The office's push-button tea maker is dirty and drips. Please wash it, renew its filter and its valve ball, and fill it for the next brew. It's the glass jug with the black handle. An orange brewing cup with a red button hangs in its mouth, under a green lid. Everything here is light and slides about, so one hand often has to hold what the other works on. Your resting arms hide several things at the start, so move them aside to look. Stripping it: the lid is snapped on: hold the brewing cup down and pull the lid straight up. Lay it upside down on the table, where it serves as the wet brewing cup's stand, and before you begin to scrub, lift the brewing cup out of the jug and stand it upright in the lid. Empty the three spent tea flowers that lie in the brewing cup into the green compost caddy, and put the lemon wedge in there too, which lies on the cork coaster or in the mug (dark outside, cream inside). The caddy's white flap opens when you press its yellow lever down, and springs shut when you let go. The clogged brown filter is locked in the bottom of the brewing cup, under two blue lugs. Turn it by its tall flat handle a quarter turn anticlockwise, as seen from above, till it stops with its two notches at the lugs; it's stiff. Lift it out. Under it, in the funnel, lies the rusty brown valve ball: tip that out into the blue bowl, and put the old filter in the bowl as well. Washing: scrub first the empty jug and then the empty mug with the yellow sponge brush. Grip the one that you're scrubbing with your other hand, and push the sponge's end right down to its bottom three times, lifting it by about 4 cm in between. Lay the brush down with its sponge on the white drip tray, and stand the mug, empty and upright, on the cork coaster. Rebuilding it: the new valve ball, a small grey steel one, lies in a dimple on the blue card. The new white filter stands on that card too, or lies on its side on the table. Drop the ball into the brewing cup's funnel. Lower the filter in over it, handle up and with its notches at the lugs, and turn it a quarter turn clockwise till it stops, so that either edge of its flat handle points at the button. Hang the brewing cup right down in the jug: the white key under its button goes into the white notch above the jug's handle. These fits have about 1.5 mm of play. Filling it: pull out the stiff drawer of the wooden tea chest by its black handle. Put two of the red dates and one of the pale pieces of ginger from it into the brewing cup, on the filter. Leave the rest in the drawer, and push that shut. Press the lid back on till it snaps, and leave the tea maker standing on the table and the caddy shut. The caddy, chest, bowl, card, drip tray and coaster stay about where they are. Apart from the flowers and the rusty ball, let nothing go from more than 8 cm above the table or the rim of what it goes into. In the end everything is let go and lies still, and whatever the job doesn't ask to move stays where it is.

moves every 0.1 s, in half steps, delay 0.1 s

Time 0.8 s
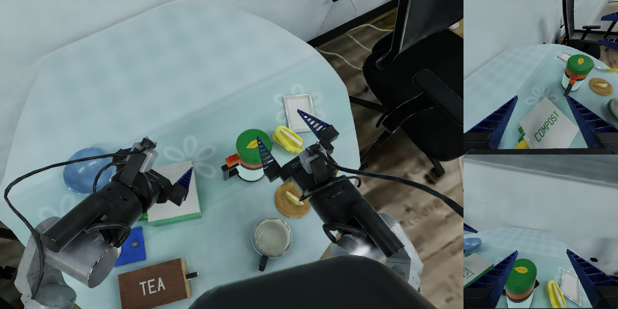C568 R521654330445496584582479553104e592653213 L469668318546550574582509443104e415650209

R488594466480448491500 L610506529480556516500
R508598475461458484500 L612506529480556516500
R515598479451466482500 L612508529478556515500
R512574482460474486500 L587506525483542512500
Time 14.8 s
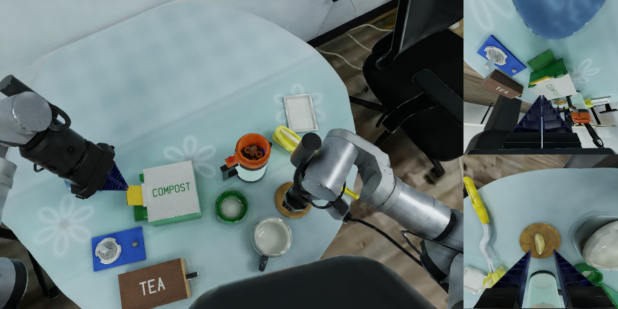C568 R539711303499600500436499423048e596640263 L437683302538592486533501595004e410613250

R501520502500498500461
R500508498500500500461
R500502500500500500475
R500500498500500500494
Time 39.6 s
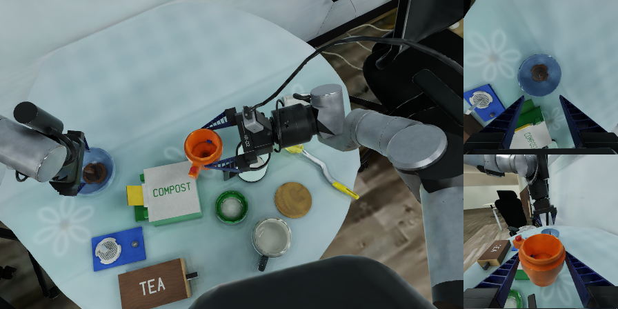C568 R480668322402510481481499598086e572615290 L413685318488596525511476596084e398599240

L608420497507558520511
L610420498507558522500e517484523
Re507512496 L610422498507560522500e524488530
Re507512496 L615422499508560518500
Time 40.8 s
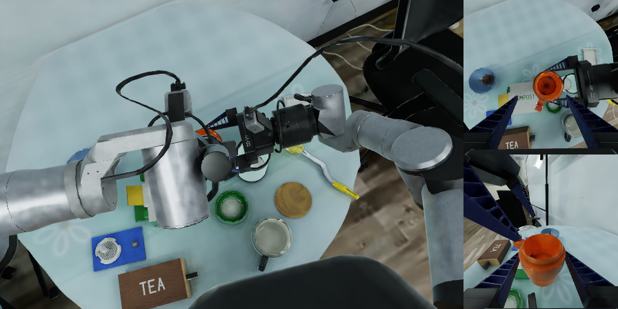C568 R480669322402510481481499598086e573616289 L480656316497585553600498509103e420591260

L509506496
hold
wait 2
L502514511
L502532519
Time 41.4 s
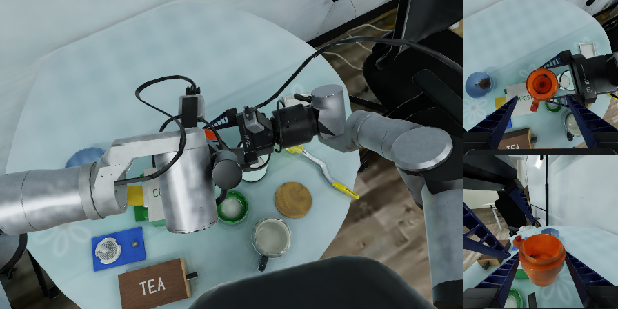C568 R480669322402510481481500598086e573616289 L483658316498585553600500504103e422593261

L500552525
L499560529
L499548522
L496534516
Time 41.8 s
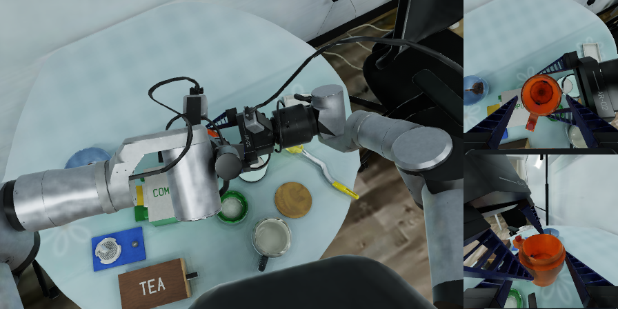C568 R480669322402510481481500598086e573616289 L483667322498585553600500504103e424597262

L498516508500498502469
L500508502500498502469
L500502500500500500482
L500500500500500500487
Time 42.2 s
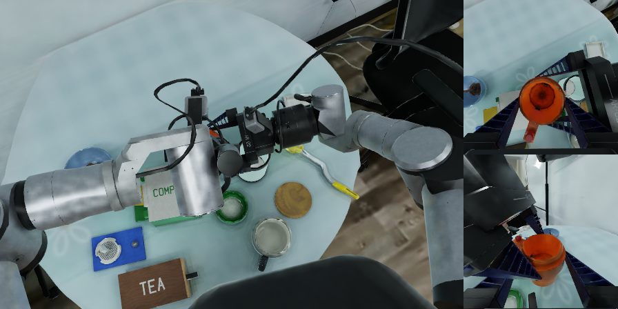C568 R480669322402511481481500598086e573616289 L483671323497585553600500504086e425599263

L500500500500500500487
L500500500500500500487
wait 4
R500500500500500500518
R500500500500500500518
R500500500500500500513
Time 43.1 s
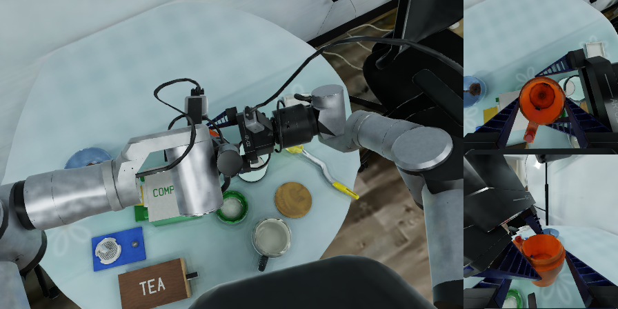C568 R480668322402510481481500598096e573616289 L483670323498585553600500504086e425599263

hold
hold
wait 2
R518500502
R535498507
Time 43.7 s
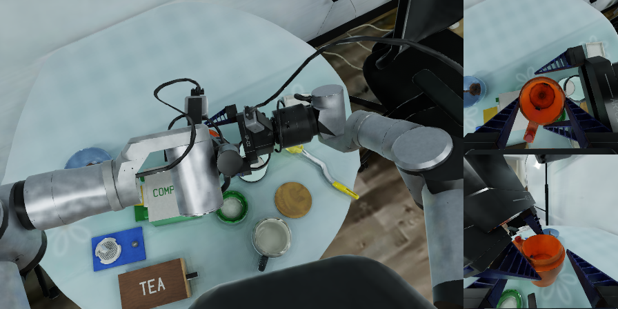C568 R480668322402510481481500598103e574616289 L483670323498585553600500504086e425599262

R562496515 L474504504502490490490
R580494519 L450506511504480483490
R566456534497512520460 L412510516507466471490
R540418547494522542460 L395510518509456461490
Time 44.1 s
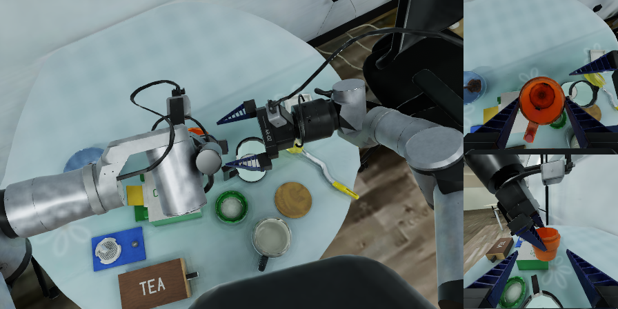C568 R492664325402506482482500598096e578616288 L475671325500583555598490515086e418601258

R516396551491528553460 L378514518510450459490
R501386554490532557465 L386512520510452457490e424536414
R502384550490532559478 L382512519510454459490e438534415
R512390554490534559492 L380512520510452457490
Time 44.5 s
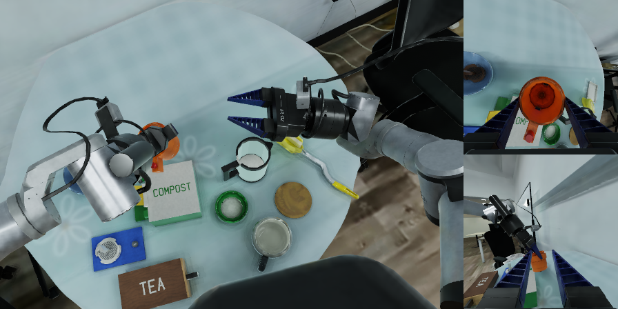C568 R495641336406467504503503600040e582621285 L451674330504579562580460546086e401606242

R545412562486536556500 L377512522512450460490
R574428567485538554500 L377512522510450459490
R592436572484542550500e512520482 L398514514517462455490
R592436570484542550500e509514488 L417512511526470451490e479532425
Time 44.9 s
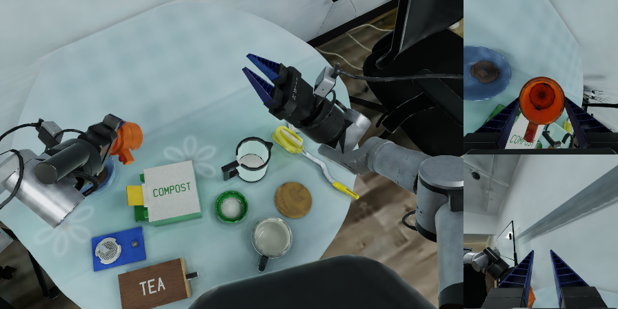C568 R507622350432434532527519594036e584628281 L427676334505571570543435562086e393609228

R600454563482540547500 L446520495533484450490e487542427
R609474559480540547500 L467516490539494450490
R619500551477540544500 L475516484538498454490
R623518544476538539500 L475516484539498456490
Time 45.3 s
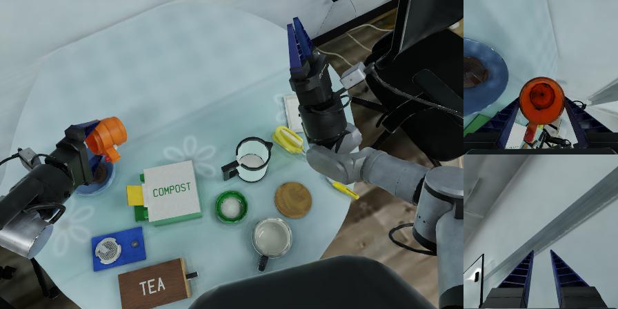C568 R530614365472423558544544579036e586632277 L418678334521546586508411545086e390615216

R626526541477538538500 L480510487539498458490
R624524538477540538500 L483510486537500459490
R621538527475538537500 L479508485534500461490
R617554518473534537500 L477508484533498465490
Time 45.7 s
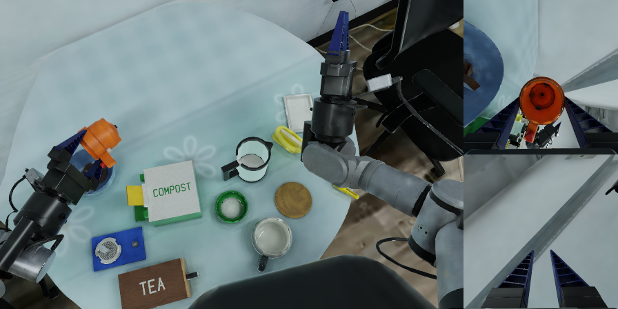C568 R557619373513433573547569555036e587636273 L416678332530511595477404518086e396624220

R610572504469532536500 L480506489527498474490
R606582495469532534500 L483506492519498482490
R603586492469530534500 L488498497510498492490
R603586492467532533500 L495496503
